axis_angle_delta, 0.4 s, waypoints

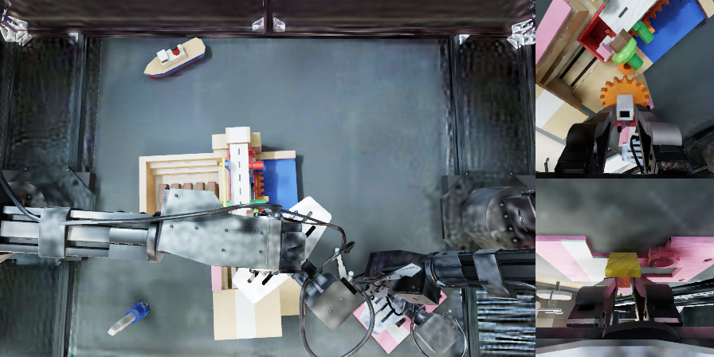R -192 -282 23, -53 -47 -71, 67 -74 -1, 12. L -48 -29 179, -13 -15 -98, 74 -67 0, 19. Camera 0 1 699, 12 0 -99, 1 -100 0

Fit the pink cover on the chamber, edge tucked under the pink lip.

right position: 0.0 0.0 0.0; rotation: 0.97 0.15 -0.18 0.1; gripper: 0.0
left position: 0.3 0.3 -3.6; rotation: 0.91 0.10 -0.39 0.7; gripper: 0.0
